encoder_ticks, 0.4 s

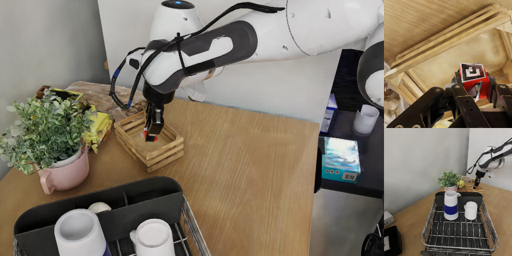R joints -9 60 -15 -66 28 132 -58, 772 -228 62, 21 9 -97, -40 92 0, 30. Camera 477 502 736, 19 -74 -64, -97 -25 0
1945,2727,1883,1294,2371,3551,1391,30

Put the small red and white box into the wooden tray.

1948,2780,1878,1332,2374,3564,1418,0
